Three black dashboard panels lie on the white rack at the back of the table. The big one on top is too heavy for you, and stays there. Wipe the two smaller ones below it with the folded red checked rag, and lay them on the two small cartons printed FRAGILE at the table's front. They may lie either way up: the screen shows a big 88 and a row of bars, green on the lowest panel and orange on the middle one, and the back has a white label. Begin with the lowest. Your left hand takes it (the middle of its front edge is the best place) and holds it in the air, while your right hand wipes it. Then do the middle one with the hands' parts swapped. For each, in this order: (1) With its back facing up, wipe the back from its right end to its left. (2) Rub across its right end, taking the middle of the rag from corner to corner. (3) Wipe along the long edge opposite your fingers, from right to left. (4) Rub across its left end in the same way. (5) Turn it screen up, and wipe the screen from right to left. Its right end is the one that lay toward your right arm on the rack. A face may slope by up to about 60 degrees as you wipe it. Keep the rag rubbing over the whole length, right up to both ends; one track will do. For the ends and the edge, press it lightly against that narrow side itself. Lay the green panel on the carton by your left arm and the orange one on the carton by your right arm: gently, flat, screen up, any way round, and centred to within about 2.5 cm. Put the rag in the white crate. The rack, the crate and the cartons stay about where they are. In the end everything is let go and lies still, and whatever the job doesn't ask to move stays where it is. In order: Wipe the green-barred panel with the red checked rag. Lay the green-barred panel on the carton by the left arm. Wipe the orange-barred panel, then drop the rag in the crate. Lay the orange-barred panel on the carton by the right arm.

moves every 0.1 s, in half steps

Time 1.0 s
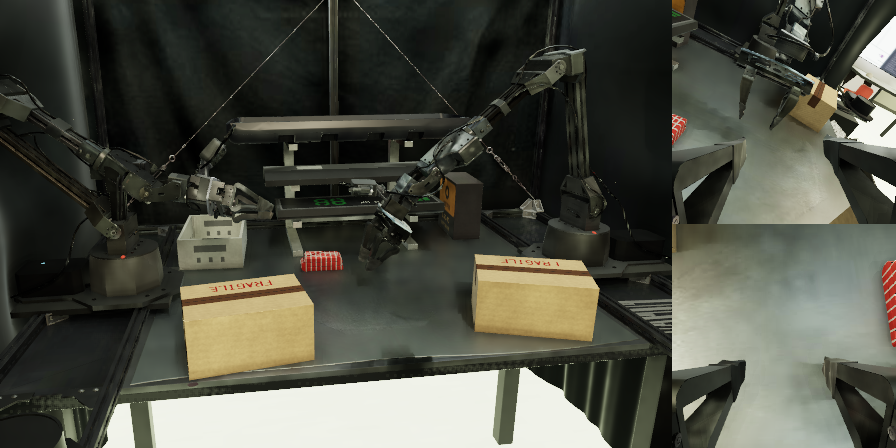C517 R514601509442581491513498401054 L472572503598517506487546588055

R496494497 L505516493510506512500
R490488496502498500500 L510532485523512522500
R489478494504496501500 L515540484529516531500
R484466489504496503500 L519536483529518531500
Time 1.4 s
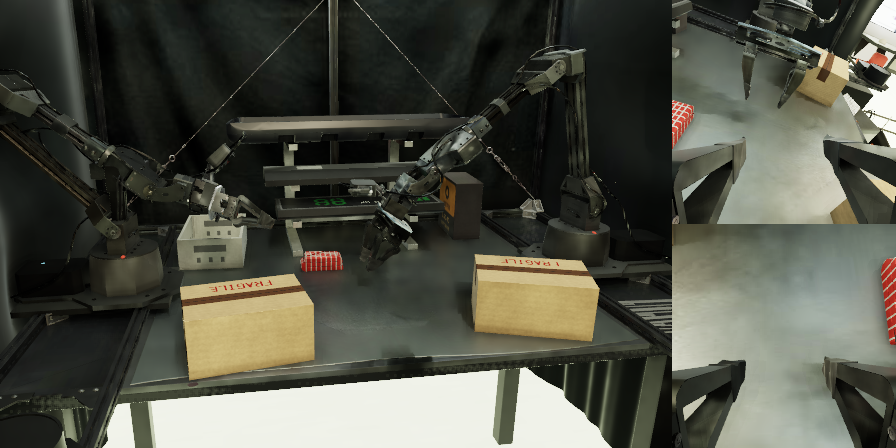C517 R515601509444582492514500401054 L472579502595531503487533594055

R482458489505496505500 L519534485529518531500
R480448487507492505500 L516534486529518531500
R478438484507492505500 L518532489527518531500
R476432484507492507500 L518532491527518533500
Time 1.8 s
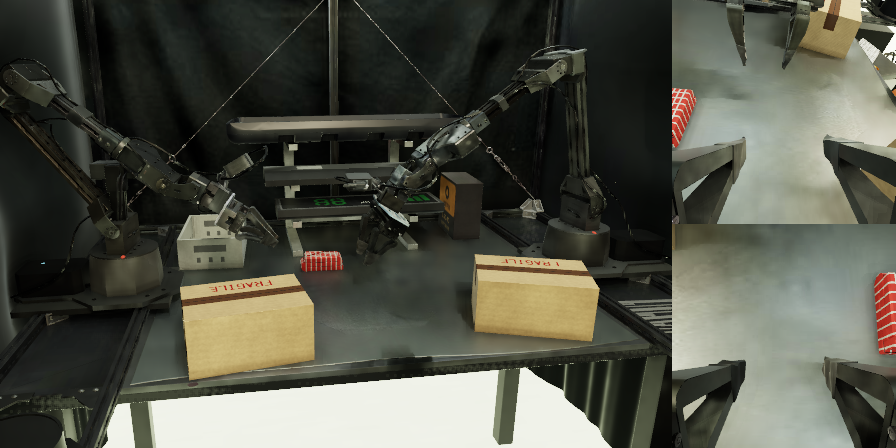C517 R513597509446584494517504402054 L474587500587550501492513599055

R476428486507490507500 L519528495527518531500
R476426488507490505500 L517528495527518531500
R477426494507490505500 L519524497527518531500
R476426498506490503500 L518524499529518531500
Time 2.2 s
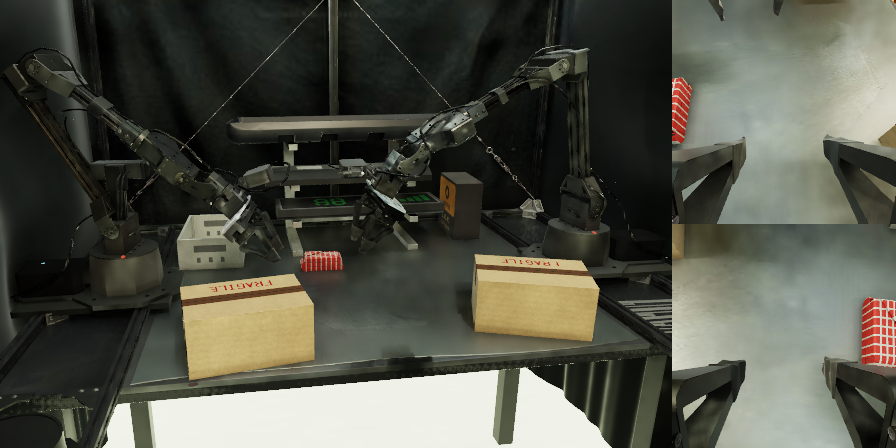C517 R511590509447585496523510403054 L475594500574567501502496600055

R477426504506490503500 L518522501529518531500
R476426510506492503500 L520520503531518531500
R475428516506492501500 L522514504529520531500
R477430519506492499500 L523514506527520531500
